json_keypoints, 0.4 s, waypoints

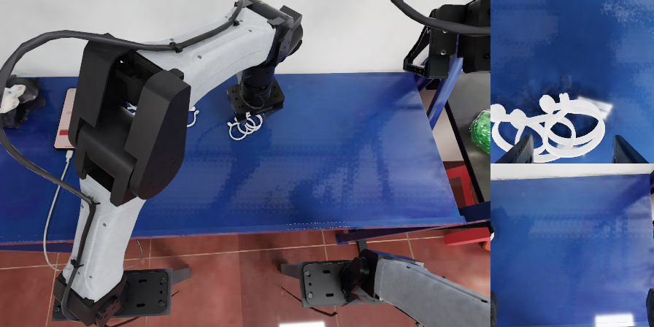R 271 -277 304, 45 0 -89, -2 -100 -1, 98. L 357 -51 34, -1 -1 -100, 31 -95 0, 54. Camera 51 -1 556, 34 -5 -94, -4 -100 3
{"right": {"points": [216.8, -276.3, 410.8, 272.3, -217.4, 304.3, 269.6, -335.6, 303.1]}, "left": {"points": [357.8, -49.8, 153.7, 368.3, -85.6, 33.8, 345.5, -15.4, 33.6]}}

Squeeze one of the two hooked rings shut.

{"right": {"points": [216.7, -276.3, 410.9, 272.2, -217.4, 304.4, 269.5, -335.5, 303.2]}, "left": {"points": [357.4, -44.9, 173.7, 366.8, -81.2, 53.9, 347.4, -9.9, 53.5]}}
